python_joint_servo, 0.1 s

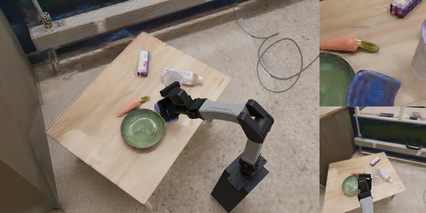R joints 14 97 60 -6 6 14, 425 95 73, 74 6 -67, -2 -99 -11, 62. Camera -65 576 1311, 37 -33 -87, -66 -75 0
arm.servo_j([0.239, 1.697, 1.051, -0.100, 0.113, 0.252])
arm.gripper.move(0.062)

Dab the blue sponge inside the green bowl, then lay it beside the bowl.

arm.servo_j([0.173, 1.678, 0.973, 0.020, 0.031, 0.123])
arm.gripper.move(0.050)
